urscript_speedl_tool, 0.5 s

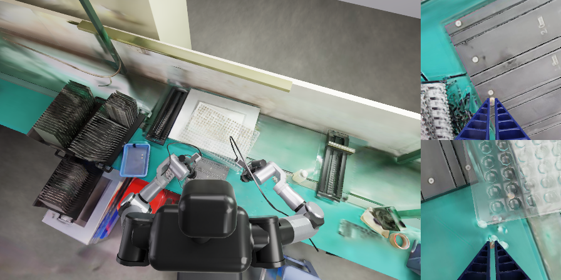R 186 1298 313, -31 92 25, 63 0 78, 8. L -127 1283 321, 21 96 20, 71 -1 -71, 8. Camera 1330, -1 93 38, 100 1 0

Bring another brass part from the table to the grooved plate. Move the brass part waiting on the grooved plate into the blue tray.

speedl(in_tool([0.073, -0.094, -0.049, 0.07, 0.04, -0.16]), a=5) # right
rq_move(255) # right
speedl(in_tool([-0.059, -0.120, -0.056, 0.04, 0.01, -0.10]), a=5) # left
rq_move(255) # left
